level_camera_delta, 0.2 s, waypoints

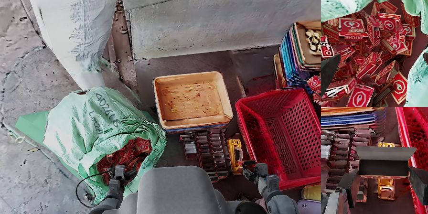R 408 1230 272, -12 68 73, 99 1 16, 59. L -207 1291 296, 7 58 81, 100 1 -9, 101. Camera 1517, -2 90 43, 100 2 0

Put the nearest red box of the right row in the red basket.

R547483541507508500497
